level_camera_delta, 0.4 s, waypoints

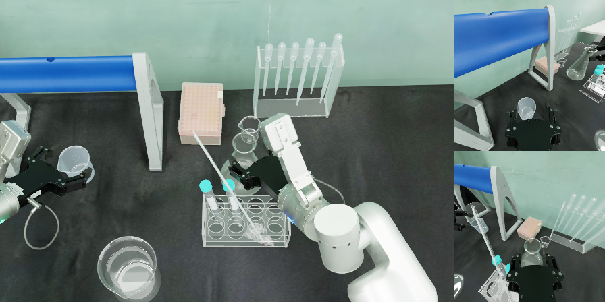R 39 854 435, -45 47 76, 86 -1 52, 54. L -277 886 435, 51 50 70, 81 -1 -59, 69. Camera 984, 0 89 46, 100 0 0

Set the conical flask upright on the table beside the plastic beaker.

R496504508500500500499 L483535497500489500501
